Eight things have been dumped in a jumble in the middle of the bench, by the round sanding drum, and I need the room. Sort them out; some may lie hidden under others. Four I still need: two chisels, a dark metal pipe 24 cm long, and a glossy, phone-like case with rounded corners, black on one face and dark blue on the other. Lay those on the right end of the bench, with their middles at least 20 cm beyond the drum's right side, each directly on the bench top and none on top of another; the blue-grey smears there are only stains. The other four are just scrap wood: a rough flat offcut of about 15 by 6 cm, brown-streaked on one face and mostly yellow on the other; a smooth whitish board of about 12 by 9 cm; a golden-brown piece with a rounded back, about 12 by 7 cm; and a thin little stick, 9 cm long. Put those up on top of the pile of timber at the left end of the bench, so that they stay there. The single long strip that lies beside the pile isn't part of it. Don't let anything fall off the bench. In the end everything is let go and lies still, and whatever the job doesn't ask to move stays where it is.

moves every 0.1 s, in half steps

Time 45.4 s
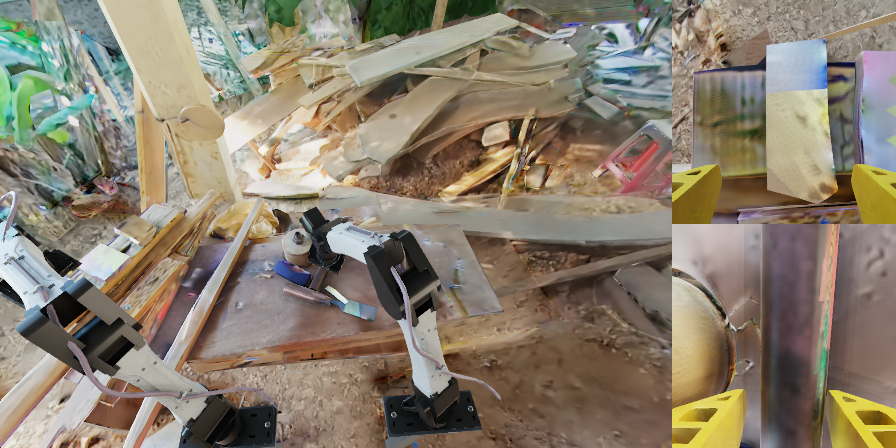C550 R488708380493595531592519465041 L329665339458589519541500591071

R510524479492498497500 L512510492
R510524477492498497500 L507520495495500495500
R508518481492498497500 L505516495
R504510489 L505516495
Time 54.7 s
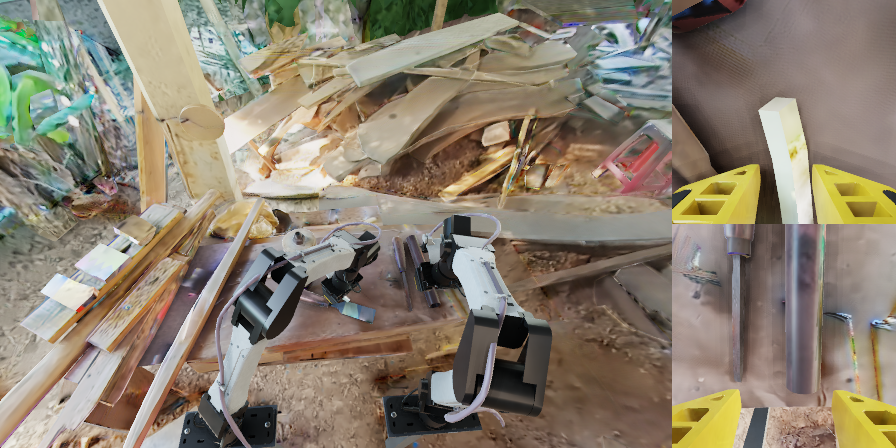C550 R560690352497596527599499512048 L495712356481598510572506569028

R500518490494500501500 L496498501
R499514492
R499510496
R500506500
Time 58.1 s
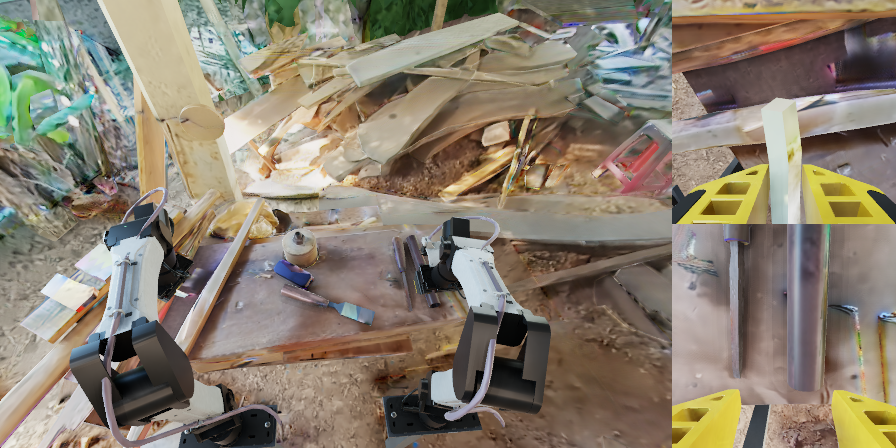C550 R560692351497597524599500512048 L394670336471596507537504593016

L349486493503514505490
L345484504505516505490
L342484506506516503490
L338482507507516505490
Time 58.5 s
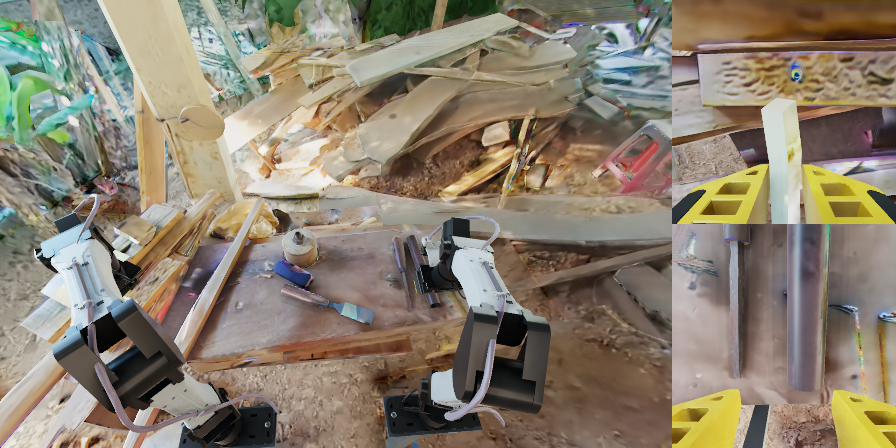C550 R560692351497597524599500512048 L367669332469595507535504594016

L334480508509516506490
L331478510509516508490
L327478511510514510490
L326486509510514510490
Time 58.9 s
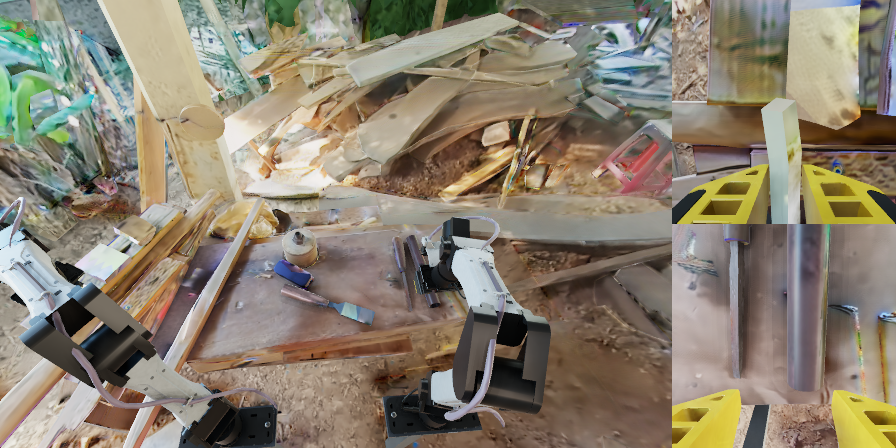C550 R560692351497597524599500512048 L337665329465593510535503594016

L324492506510512512490
L371544495503512496490
L419592485497512483490
L475612493496514477490
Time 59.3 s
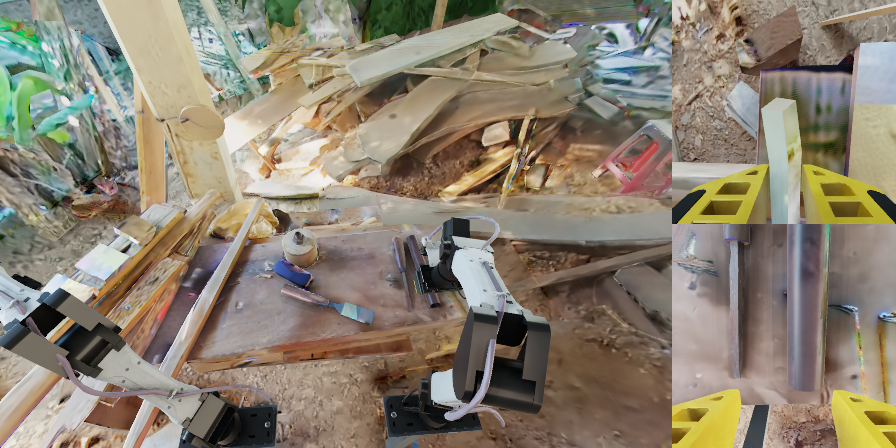C550 R560692351497597524599500512048 L318673324468594509535503594016

L501604506499514482490
L498570522505514497490
L484546530509510506490
R456504496498484500500 L476512530512508512490
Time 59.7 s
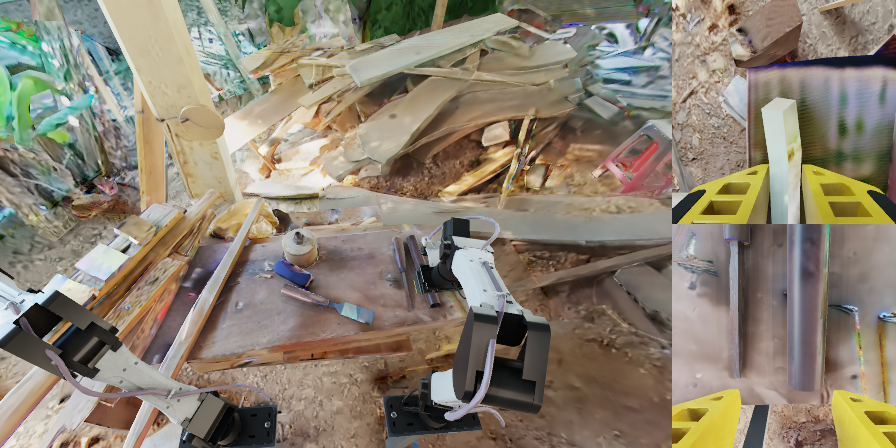C550 R560692351497597524599500512048 L316685324471595509538503592016

R412508494498468502500 L480498529510506512490
R367510492500450502500 L492498523507506505490
R347508492502444502500 L496500520506506503490
R338506495503438505514 L498500520506506501490
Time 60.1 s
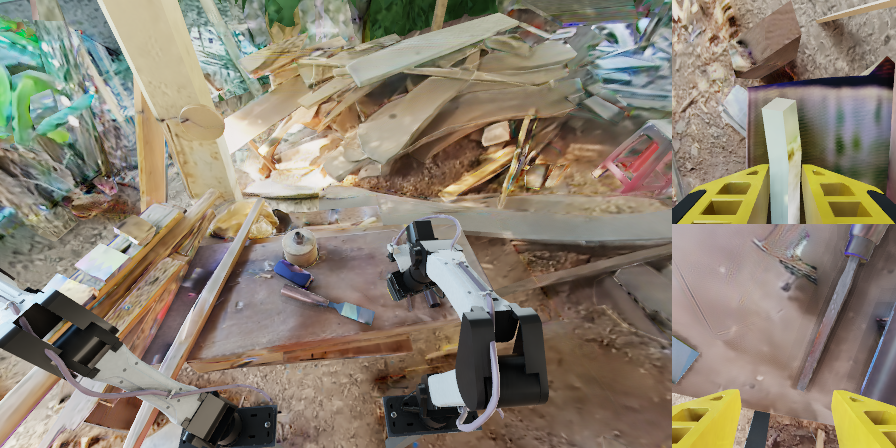C550 R538694350490597522591500541051 L314685325468594511539503592016

R336508496503436507514 L499500518506506501490
R333510500501430506506 L499500518506506501490
R324502506504424509500 L498500520506506501490
R314490517510420512500 L499500516504504501490
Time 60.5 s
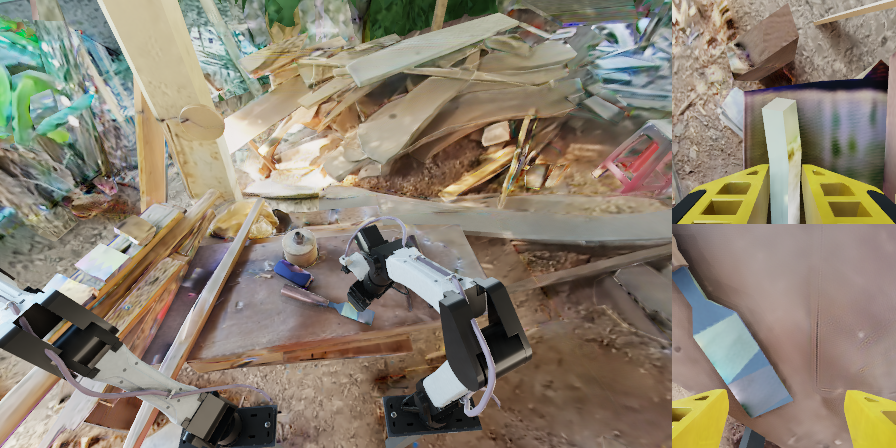C550 R512699349482597515568502573061 L314685326467594513540502592016

R310484518512420514500 L500500512
R368484512508444512500 L499500508
R427482509506468509500 L497500506
R468480508505486507500 L497500504
